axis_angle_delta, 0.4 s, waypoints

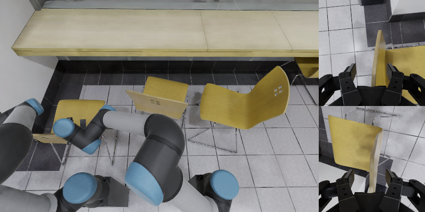R 288 447 108, 31 33 -89, -93 -9 -36, 56. L 282 763 134, 2 28 -96, 99 -10 -1, 56. Camera -81 -11 988, 51 -3 -86, -2 -100 2

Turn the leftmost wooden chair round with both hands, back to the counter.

right position: 0.9 1.7 -6.5; rotation: -0.78 -0.63 0.01 0.7; gripper: 5.6
left position: 1.1 1.3 -6.5; rotation: -0.46 0.29 0.84 0.1; gripper: 5.6
